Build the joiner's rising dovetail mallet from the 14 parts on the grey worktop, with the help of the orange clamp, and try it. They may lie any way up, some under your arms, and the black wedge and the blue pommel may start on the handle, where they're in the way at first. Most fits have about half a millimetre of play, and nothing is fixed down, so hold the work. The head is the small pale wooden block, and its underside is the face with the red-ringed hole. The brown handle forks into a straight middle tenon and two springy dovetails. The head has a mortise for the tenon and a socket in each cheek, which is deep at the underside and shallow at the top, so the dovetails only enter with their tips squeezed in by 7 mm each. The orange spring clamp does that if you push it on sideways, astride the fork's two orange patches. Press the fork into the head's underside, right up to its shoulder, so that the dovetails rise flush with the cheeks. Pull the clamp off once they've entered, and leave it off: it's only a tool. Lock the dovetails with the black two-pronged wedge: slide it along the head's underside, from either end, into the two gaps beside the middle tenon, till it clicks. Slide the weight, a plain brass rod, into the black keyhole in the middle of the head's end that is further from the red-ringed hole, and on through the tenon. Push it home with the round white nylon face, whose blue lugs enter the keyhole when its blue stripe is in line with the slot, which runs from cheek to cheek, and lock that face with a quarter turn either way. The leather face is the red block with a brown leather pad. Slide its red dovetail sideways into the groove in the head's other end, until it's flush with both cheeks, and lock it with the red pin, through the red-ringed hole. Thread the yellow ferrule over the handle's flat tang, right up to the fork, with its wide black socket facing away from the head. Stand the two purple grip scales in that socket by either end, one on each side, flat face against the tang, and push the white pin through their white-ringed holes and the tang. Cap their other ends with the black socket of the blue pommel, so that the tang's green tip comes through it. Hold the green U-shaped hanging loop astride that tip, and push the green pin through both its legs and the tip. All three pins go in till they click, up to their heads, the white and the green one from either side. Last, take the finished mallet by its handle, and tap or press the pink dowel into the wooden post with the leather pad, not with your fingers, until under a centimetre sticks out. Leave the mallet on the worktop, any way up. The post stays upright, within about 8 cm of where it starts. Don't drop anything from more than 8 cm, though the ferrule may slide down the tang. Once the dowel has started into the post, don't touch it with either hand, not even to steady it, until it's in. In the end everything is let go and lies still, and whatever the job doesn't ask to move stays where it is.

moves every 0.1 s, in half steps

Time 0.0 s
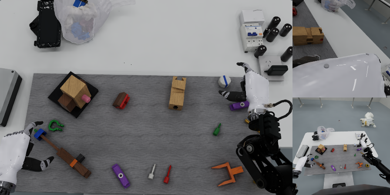C568 R565710350434541564553465577092e593674237 L429702297566562543474465590091e382644205

R490502497501488490466
R480504496502476480466
R478504496504472476486
R478504496504472476500
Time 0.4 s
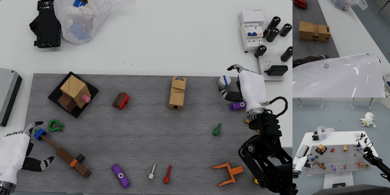C568 R561710349431548553535457584058e595672238 L429702297566562543474465590091e382644205

R477506494502472476500
R477504494504472476500
R477504494504472478500
R475506494502472478500
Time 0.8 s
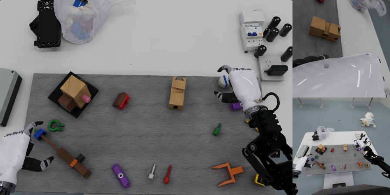C568 R555712347430559540509452587058e597669241 L429702297566562543474465590091e382644205

R478504496502472476500
R478504496504472476500
R478504496504472476500
R475504494504472476500
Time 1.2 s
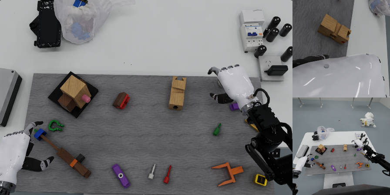C568 R551713346433569529486450586058e597666244 L429702297566562543474465590091e382644205

R475502494504472476500
R477504494502472478500
R478504496504472478500
R478504496504474476500
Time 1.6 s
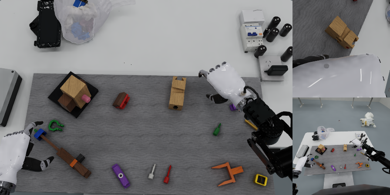C568 R545713345443580517457454578058e597662249 L429702297566562543474465590091e382644205

R473504494504472476500
R471502495504472478500
R471502495502472478500
R471504495502472476500
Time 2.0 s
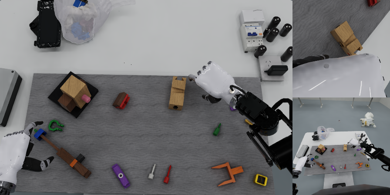C568 R540714344455589508435461566058e595658254 L429702297566562543474465590091e382644205

R471502495504472476500
R471502495504472478500e485464536
R473504494502470478500e483458538
R475502494504470476500
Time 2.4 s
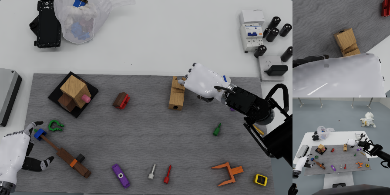C568 R534715342470595502418473550058e592652260 L429702297566562543474465590091e382644205

R471500495504472476500
R469502495504472476500
R482500498503484486500e480470524
R484500498501486490500e482466522
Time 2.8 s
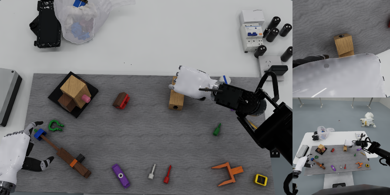C568 R530716341482598499408484536058e587648265 L429702297566562543474465590091e382644205

R488502497502482484500
R482500496502482484500
R488500497501488492500
R492502497501490492500
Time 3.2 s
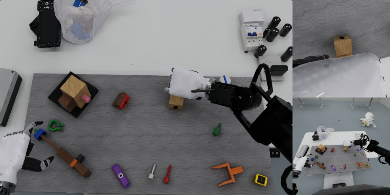C568 R527716341491600499404492526058e584644268 L429702297566562543474465590091e382644205

R490504497503488488500e478470518
R484502496501484488500e470464521
R488498499503484488500
R492500499501492494500
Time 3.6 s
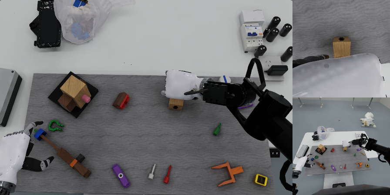C568 R525716340498600500401498517058e580640271 L429702297566562543474465590091e382644205

R496500498
hold
hold
R500516502
R502528502
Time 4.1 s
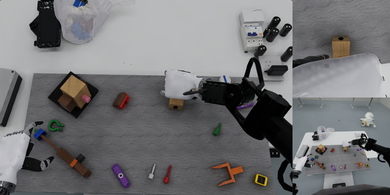C568 R525718340499600500401499517058e579640271 L429702297566562543474465590091e382644205

R502534498
R500528500
R500522500e482500506
R500512498e487490507
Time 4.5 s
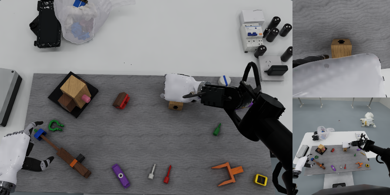C568 R525723340499600500401499517058e576643272 L429702297566562543474465590091e382644205

R502508502
R498510502
R498516498
R498518496
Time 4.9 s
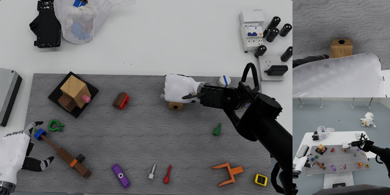C568 R525725341499600500401499516058e574643272 L429702297566562543474465590091e382644205

R500512498
R500506500500498498460
R500502500500498498460
R500502498500500500462
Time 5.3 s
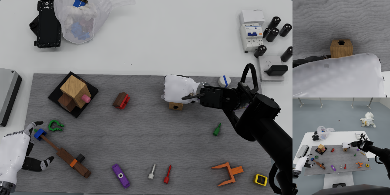C568 R525726341499600500401499516043e573644272 L429702297566562543474465590091e382644205

R500502498500500500461
R500502498500500500461
hold
hold
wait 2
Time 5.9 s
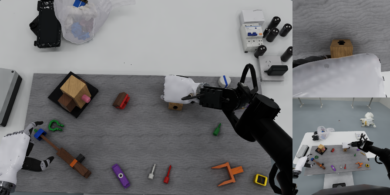C568 R525726341499600500401499516043e574644272 L429702297566562543474465590091e382644206

R502474500 L528494503501508490467
R502448500 L559488505502516478467
R499448506 L551488505502514482487
R498454496497504514490 L551488507502514482500e519536488
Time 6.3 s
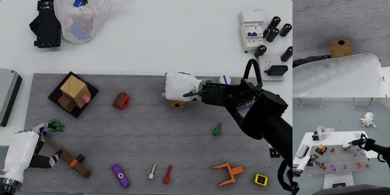C568 R525719340498600499401499516043e578639272 L438699298576553537478466592058e383647206

R496454482490508527490 L563486506502516476500e525546488
R501462488494508523490 L552496499498510480500
R501472486494510523490 L551492505500512480500
R498472480491512529490 L563484508502518476500
